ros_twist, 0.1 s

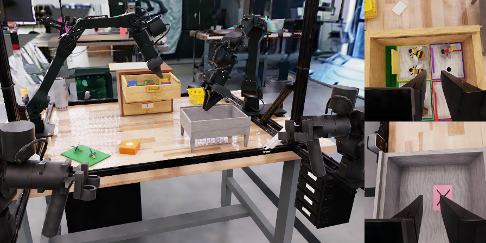R -218 -158 136, -11 47 -87, 99 -5 -15, 18. L 30 -44 205, -2 -43 -90, -100 7 -2, 18. Camera -1255 228 503, 90 -26 -36, -27 -96 0

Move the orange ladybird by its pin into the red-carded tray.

right_twist: {linear: {x: 0.000, y: 0.000, z: 0.000}, angular: {x: 0.00, y: 0.00, z: 0.00}}
right_gripper: {position: 0.018}
left_twist: {linear: {x: 0.033, y: 0.036, z: 0.009}, angular: {x: 0.07, y: -0.01, z: 0.12}}
left_gripper: {position: 0.018}
